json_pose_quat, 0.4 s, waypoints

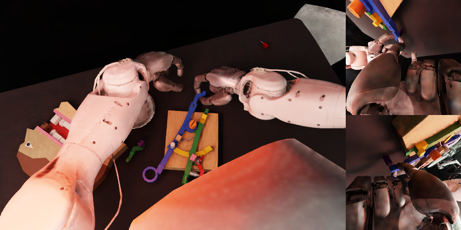R 487 -144 53, 7 50 -86, -98 20 4, 6, tips -46 -86 191, -46 -102 194, -28 -77 96, -8 -81 89, 9 -88 81. L 542 -100 93, -17 -47 -87, 95 -32 -1, 28, tips -54 74 195, -51 111 195, -29 79 95, -10 81 92, 9 87 82. Camera 186 62 801, 34 -14 -93, -37 -93 0
{"right": {"position": [0.487, -0.144, 0.053], "rotation": [0.193, -0.607, 0.750, 0.181], "gripper": 0.006, "thumb": [-0.046, -0.086, 0.191], "index": [-0.046, -0.102, 0.194], "middle": [-0.028, -0.077, 0.096], "ring": [-0.008, -0.081, 0.089], "little": [0.009, -0.088, 0.081]}, "left": {"position": [0.542, -0.100, 0.093], "rotation": [0.148, 0.786, 0.562, -0.212], "gripper": 0.028, "thumb": [-0.054, 0.074, 0.195], "index": [-0.051, 0.111, 0.195], "middle": [-0.029, 0.079, 0.095], "ring": [-0.010, 0.081, 0.092], "little": [0.009, 0.087, 0.082]}}

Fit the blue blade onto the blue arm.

{"right": {"position": [0.483, -0.140, 0.053], "rotation": [0.192, -0.607, 0.750, 0.180], "gripper": 0.000, "index": [-0.046, -0.101, 0.194]}, "left": {"position": [0.542, -0.101, 0.093], "gripper": 0.030, "thumb": [-0.053, 0.074, 0.195]}}
